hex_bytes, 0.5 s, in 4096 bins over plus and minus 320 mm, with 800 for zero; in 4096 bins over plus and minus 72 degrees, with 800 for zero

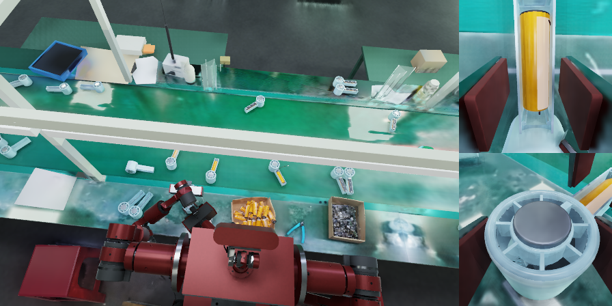R -178 1358 406, -57 50 65, 75 -1 66, 57. L -179 1351 479, 1 98 22, 100 0 -8, 32. Camera 1406, 2 88 47, 100 -2 0

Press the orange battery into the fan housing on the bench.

8008008008008008006AA7FA7FE8078047FC800FFF
